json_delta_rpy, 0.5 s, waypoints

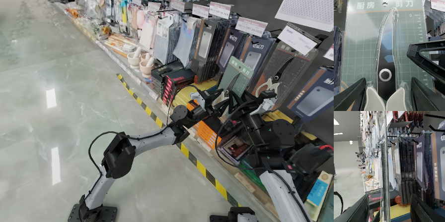R 327 -241 482, 88 33 34, 38 -92 -9, 50. L 353 -209 446, 34 -75 56, -91 -42 -1, 54. Camera -114 -3 821, 70 3 -72, 7 -100 3

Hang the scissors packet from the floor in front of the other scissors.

{"right": {"position": {"x": 0.1, "y": -0.1, "z": -0.1}, "rotation": {"roll": -0.3, "pitch": -0.1, "yaw": 0.5}, "grip": 0.00}, "left": {"position": {"x": -0.3, "y": 0.8, "z": 0.8}, "rotation": {"roll": -0.5, "pitch": 0.1, "yaw": -0.1}, "grip": 0.50}}
